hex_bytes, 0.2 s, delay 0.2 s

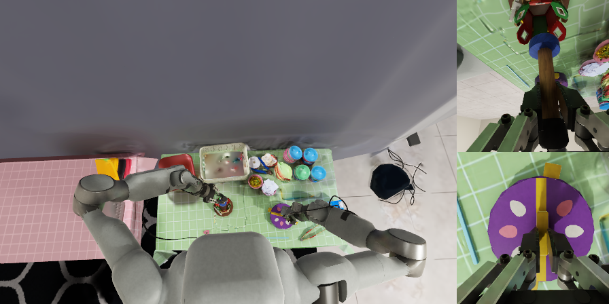R 265 1438 202, -29 95 10, 26 -2 96, 12. L -39 1317 255, 63 75 -20, 29 1 96, 17. Camera 1486, -1 93 36, 100 1 0

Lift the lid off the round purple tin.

8048018067FC7FD80FFFF800800800800800800FFF
